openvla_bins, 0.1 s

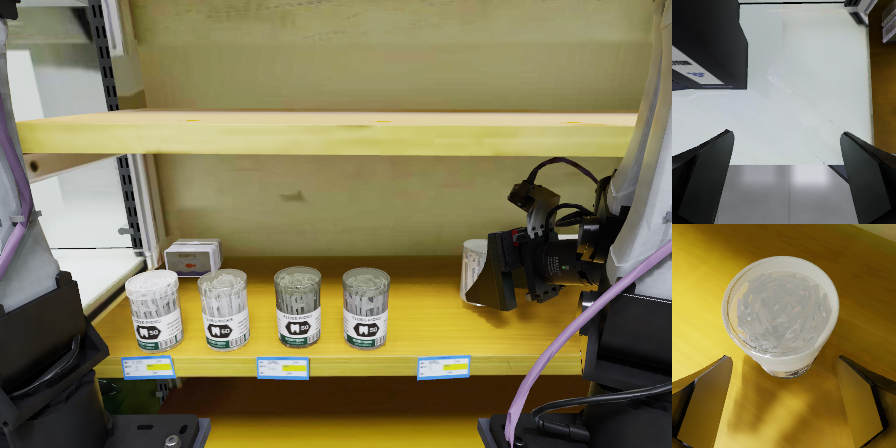R 235 93 581, -54 9 83, 82 -14 55, 87. L -499 -64 437, 1 29 96, 100 -1 -1, 87. Camera 298, -1 -95 -30

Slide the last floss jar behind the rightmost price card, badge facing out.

122 130 129 126 123 127 254 128 128 128 128 128 128 255
